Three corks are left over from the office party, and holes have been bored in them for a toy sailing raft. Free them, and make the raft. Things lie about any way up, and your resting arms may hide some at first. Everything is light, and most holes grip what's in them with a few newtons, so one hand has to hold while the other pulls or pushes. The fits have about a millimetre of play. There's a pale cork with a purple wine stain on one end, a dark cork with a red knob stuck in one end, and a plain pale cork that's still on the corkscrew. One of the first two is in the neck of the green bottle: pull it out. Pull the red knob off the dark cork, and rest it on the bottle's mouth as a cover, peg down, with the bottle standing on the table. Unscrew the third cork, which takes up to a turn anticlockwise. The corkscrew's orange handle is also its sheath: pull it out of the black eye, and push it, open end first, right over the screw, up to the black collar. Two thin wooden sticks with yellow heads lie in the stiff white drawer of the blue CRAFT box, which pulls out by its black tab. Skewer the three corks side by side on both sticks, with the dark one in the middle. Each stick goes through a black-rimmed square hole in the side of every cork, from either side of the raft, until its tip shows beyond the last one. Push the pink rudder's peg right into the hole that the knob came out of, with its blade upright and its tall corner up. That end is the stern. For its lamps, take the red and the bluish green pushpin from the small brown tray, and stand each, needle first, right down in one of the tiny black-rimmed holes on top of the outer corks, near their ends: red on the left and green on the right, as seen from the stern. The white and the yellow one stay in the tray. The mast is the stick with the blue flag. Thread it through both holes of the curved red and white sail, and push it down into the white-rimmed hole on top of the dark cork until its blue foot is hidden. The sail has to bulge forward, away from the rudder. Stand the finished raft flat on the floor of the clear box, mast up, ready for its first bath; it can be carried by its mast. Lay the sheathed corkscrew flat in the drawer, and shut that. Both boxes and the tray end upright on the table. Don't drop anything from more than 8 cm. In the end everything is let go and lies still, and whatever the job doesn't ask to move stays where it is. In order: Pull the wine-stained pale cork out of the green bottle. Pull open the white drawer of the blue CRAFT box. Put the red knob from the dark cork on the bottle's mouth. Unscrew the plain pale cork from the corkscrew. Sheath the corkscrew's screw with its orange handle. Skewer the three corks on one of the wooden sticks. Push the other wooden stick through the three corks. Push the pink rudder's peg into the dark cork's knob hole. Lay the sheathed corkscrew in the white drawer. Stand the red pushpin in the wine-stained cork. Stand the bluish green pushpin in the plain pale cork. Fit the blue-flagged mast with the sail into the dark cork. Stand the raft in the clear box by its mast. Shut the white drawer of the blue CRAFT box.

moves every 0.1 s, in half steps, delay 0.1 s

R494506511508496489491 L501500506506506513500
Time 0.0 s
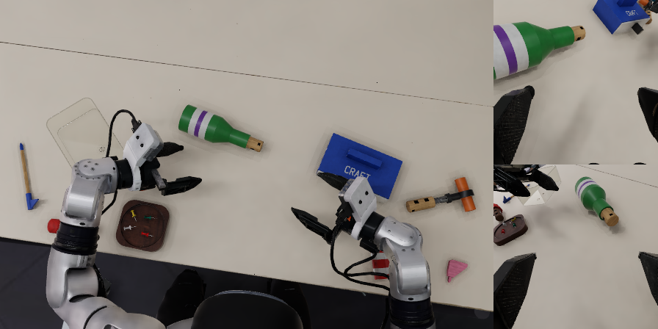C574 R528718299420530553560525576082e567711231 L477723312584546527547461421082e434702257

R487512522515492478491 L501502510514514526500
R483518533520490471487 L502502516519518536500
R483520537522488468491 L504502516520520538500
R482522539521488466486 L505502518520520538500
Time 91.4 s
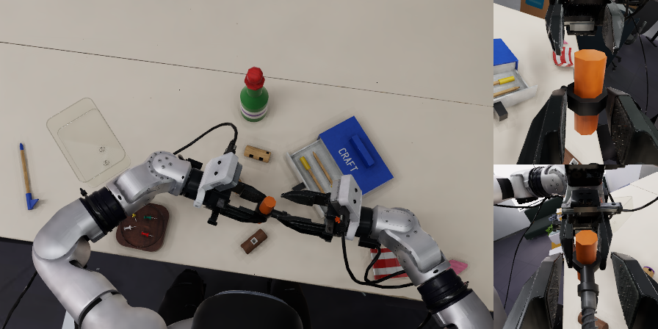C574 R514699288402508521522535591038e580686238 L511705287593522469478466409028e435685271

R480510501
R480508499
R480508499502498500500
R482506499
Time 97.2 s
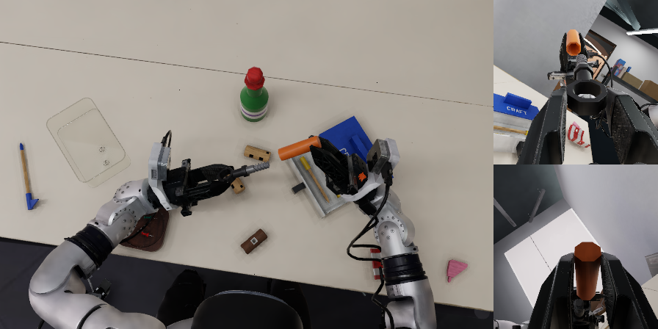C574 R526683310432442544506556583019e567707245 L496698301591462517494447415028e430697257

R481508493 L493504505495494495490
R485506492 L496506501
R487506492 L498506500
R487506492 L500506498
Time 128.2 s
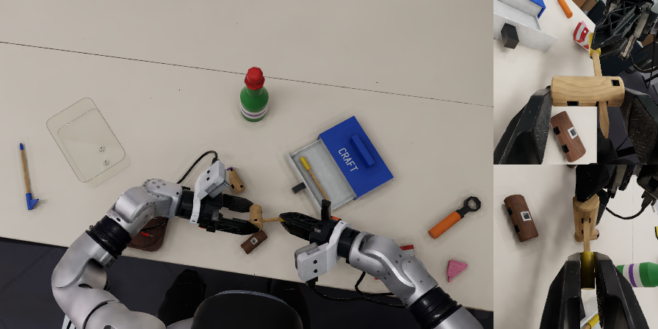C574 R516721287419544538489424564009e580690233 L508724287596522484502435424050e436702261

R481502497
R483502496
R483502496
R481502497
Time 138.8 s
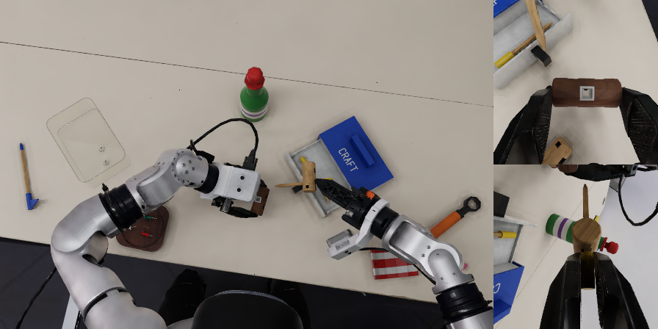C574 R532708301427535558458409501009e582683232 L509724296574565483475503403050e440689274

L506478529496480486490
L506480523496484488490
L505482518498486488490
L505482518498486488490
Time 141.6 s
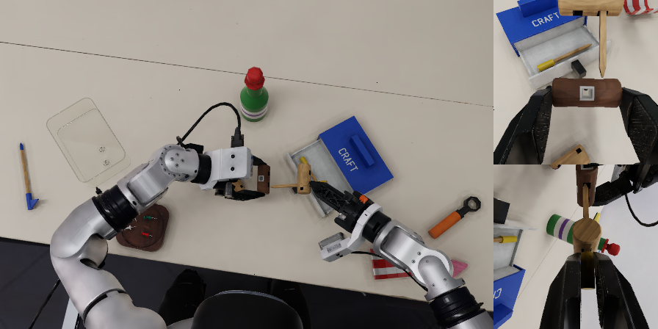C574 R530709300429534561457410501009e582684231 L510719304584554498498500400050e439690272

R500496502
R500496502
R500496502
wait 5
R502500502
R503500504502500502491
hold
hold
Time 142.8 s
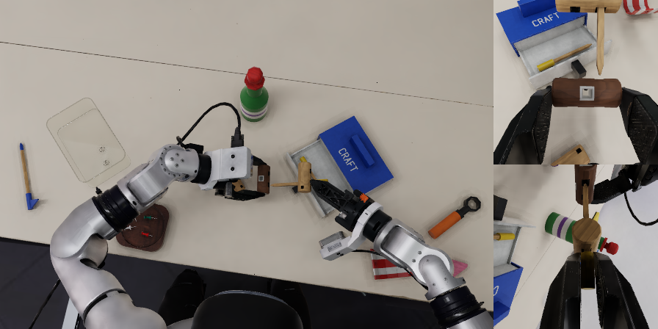C574 R530709301429534562457410500009e582684231 L510719304584554498498500400050e439690272

hold
hold
R496502499
R494504499
R494506499
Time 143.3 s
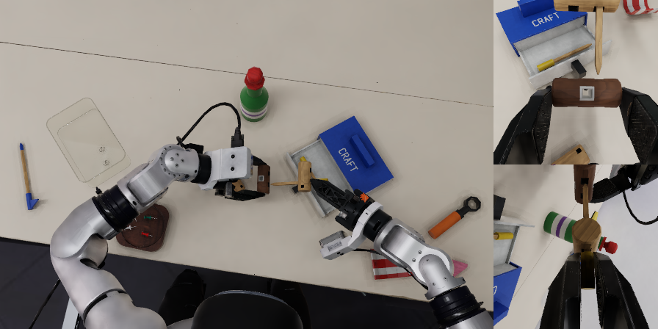C574 R530709301428533562458409499009e582685232 L510719304584554498498500400050e439690272

R494506499
R490508499
R486508498
R488508500
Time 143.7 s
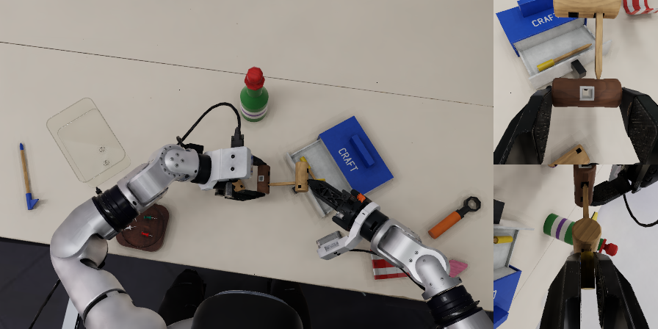C574 R528709301428533562458409499009e582686232 L510719304584554498498500400050e439690272

R488506500
R486508500
R488506500
R492504499
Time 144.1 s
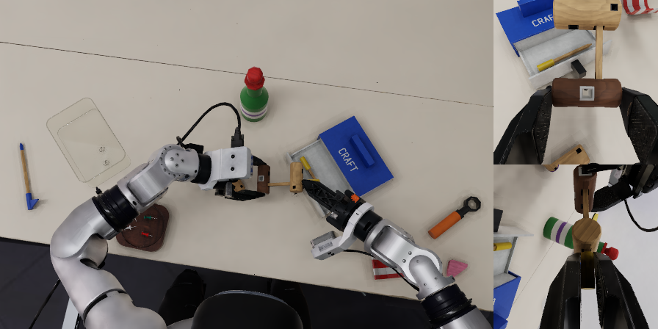C574 R526711301428533562458409500009e581687232 L510719304584554498498500400050e439690272

R496502499
hold
hold
hold
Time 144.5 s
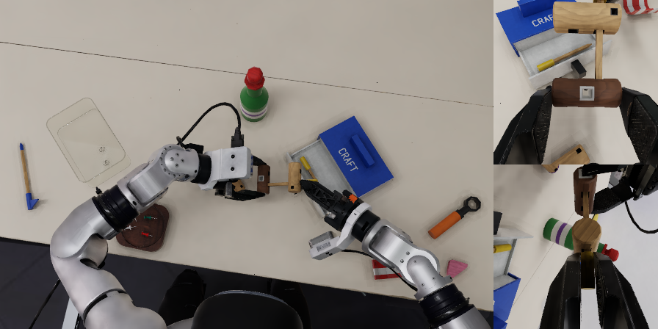C574 R526711301429533562458409500009e581688233 L510719304584554498498500400050e439690272

R488506500
R478512499
R482510501
R480508499
R482510499
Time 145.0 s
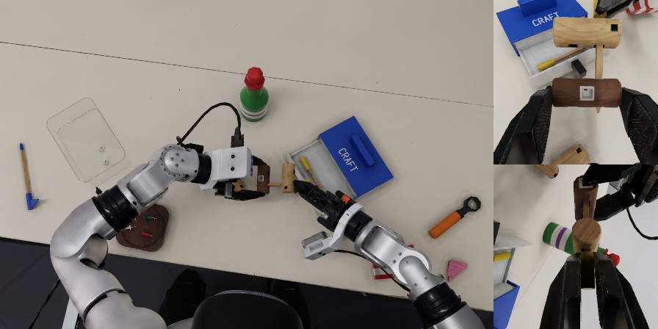C574 R523712301429533562458409500009e580691233 L510719304584554498498500400050e439690272

R480510499
R486506498
R488506498
R486508498
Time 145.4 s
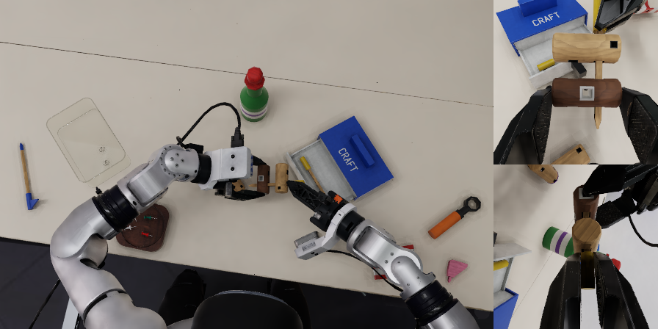C574 R520714301429533562458409500009e579693234 L510719304584554499498500400050e439690272

R482508499500498498491
R482508499
R488506498
R493504497
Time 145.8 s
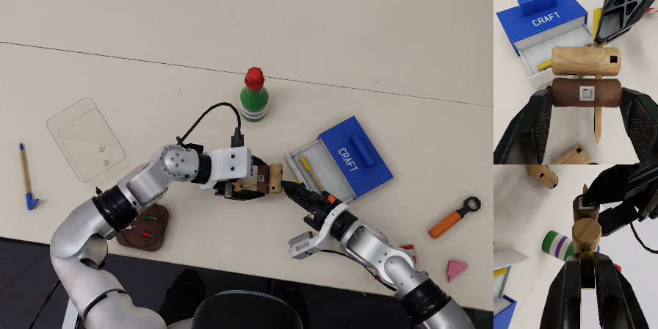C574 R518715301429533562458409500009e578694235 L510719304584554499498500400050e439690272

R497502496
R497502496
R497502496
R497502496
R497502496
R498502498
hold
L500500500500500500517
L500500500500500500517
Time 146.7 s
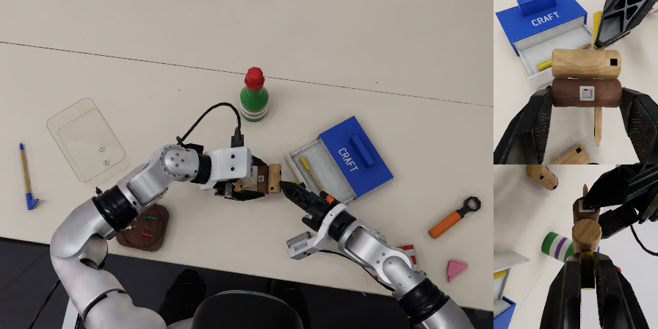C574 R517715301429533562457410499009e578695236 L510719304584554498498500400050e439690272

L500500500500500500514
R503498504
R503498504
R503498504
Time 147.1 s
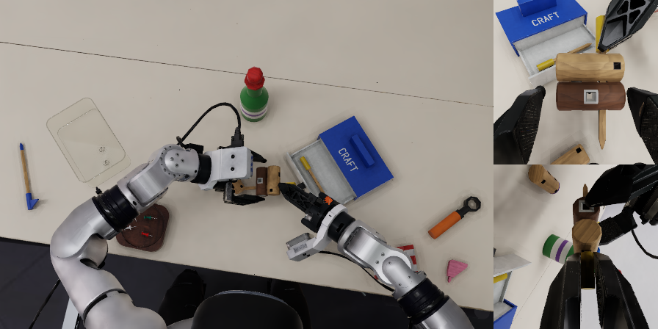C574 R517715301428534561457410500009e578695236 L510719304584554498498500400065e439690272

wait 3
L478478501
L458458500
R528500498498498516491 L458462500496492513500
R556502498498496531491 L470478500492484526500
R576506495496494541491 L478500499487476534500
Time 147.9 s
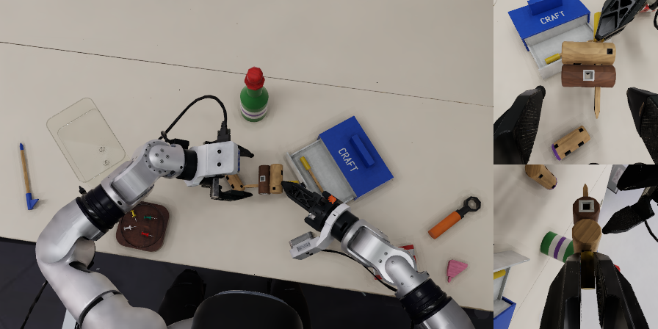C574 R520715301427530561461408498009e578694235 L504714305582558501501501400065e436686271

R578504494495494547491 L472516500485472537500
R554504494495496531491 L470530500486472539500
R527504494496500515491 L468536503486472541500
R503502493 L472542504486472541500
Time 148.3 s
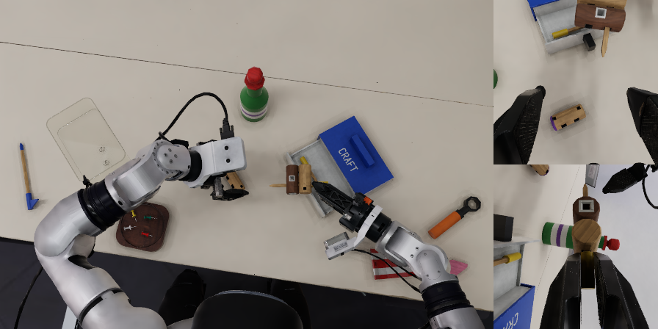C574 R531715301421514559482402499009e579693233 L501714305568573508516497401065e437681274

R501502496 L470546504484470541500
L473550506486470541500
L471550506486470541500
L474534504490480528500
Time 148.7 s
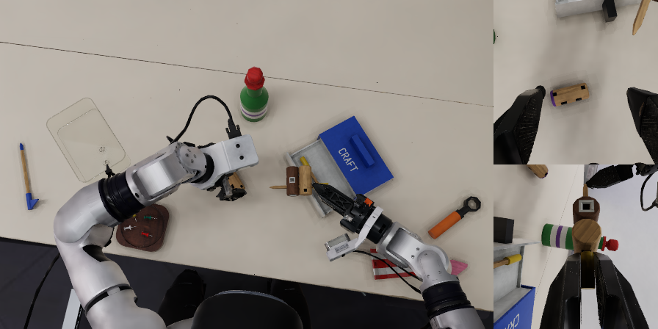C574 R531716300420513559483401499009e579693233 L498721306548587512531496405065e444681279

L477528506492480527500
L483526507494480527500
L486526504492480526500e535496515
L482522505493484519500e522488509
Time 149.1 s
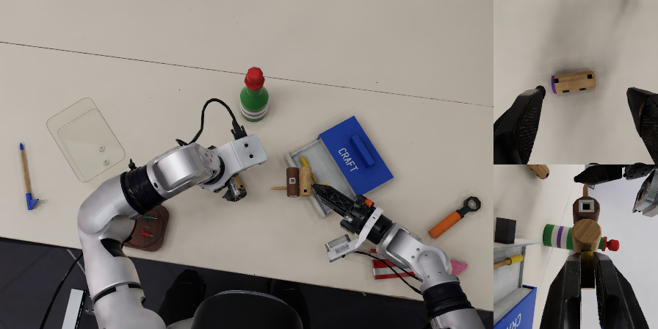C574 R531716300420514559483401499009e579693233 L497726307533594512542497409065e451683281

L490524499492490515500
L494526499494492513500
L496522499496492513500
L492520501496492513500
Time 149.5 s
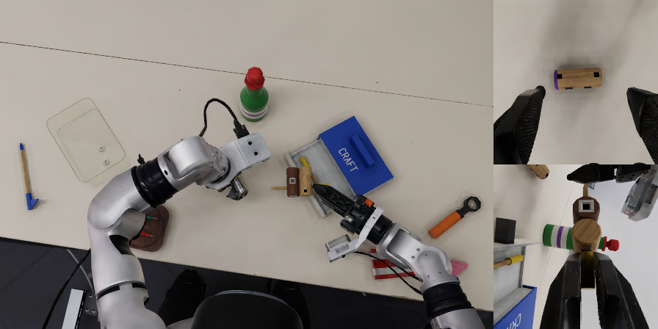C574 R531716300420513559483401500009e579692233 L496730307524596512548498412065e454683283

L494516499495494509500e509486505
L494510501497496507500e503484504
L496506499
L495506497
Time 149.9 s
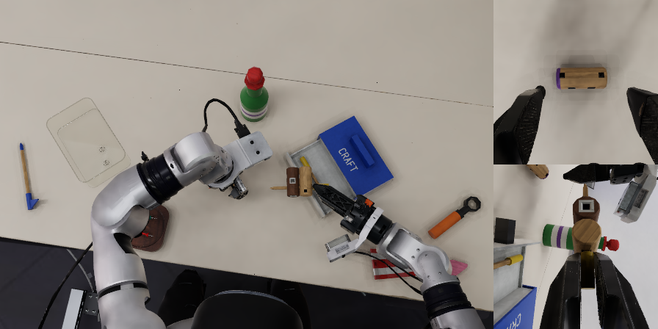C574 R531716300420513559483401500009e579692233 L496731308520597511550499414065e456681283

L496502499
L496502501
L496502501
hold
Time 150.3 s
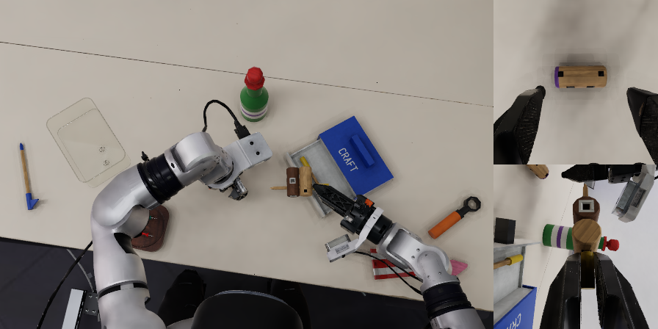C574 R531716300420513559483401500009e579692233 L495732307519598510551499414065e456681283

hold
hold
L500514502
L500528502
L500532502
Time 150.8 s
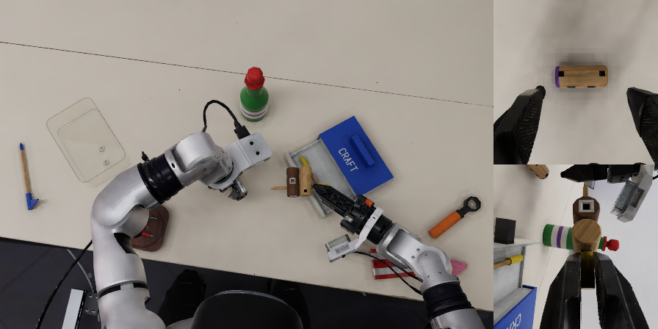C574 R531716300420513559483401500009e579692233 L495733308519598510551499414065e456681283

L500532500
L500526500500498502500e500494502
L498524502e500490502
L500522498
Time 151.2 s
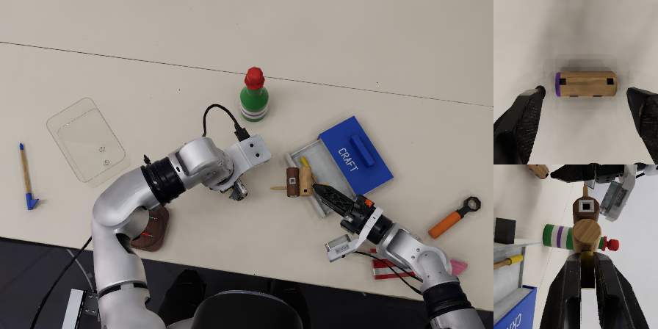C574 R531716300420513559483401500009e579692233 L495737308519598511551500414065e456683283

L502522498
L502518498
L500516498
L500514498
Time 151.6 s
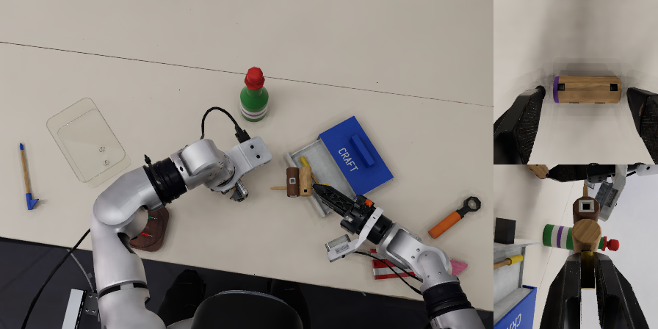C574 R531716300420513559483401500009e579692233 L495740308518598511552500414065e456682283

L500510498498500500460
L500508498498500500460e500494502
L498506498498500500460
L499506496498498500460
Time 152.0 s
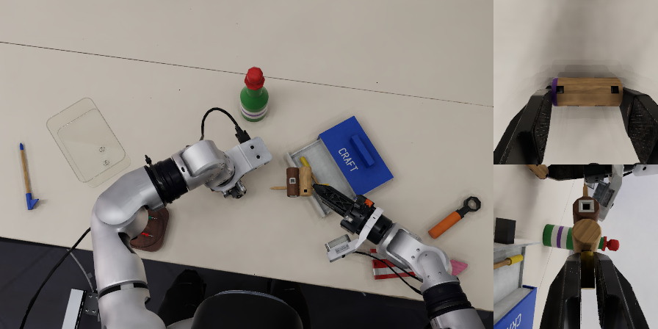C574 R531716300420513559483401500009e579692233 L496741308519598511551500414050e457682283

L499504496498498500460
L499504496498500500460
L499504496
L499504496
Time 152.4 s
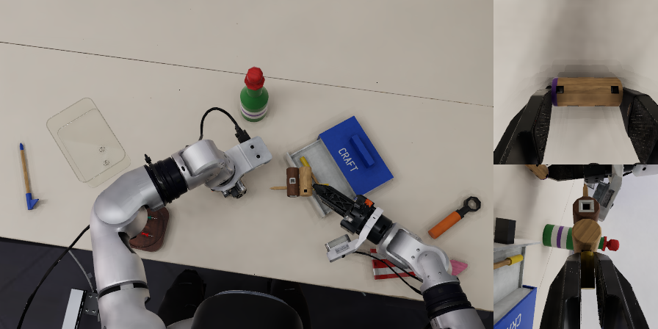C574 R531716300420513559483401500009e579693233 L496741308519598511552500415050e456681283

L498504498
L498504498
L498504498
L500504498
L500504498
L500504498
L500504498
L500504498
L500504498
L500504498
L500504498
R472504500 L500480498501502496490
R445510500498498500491 L499458496501506494490
R454508501 L505452493505516481490
R478504501 L512454498510524470490
R496500503 L516460500515528463490
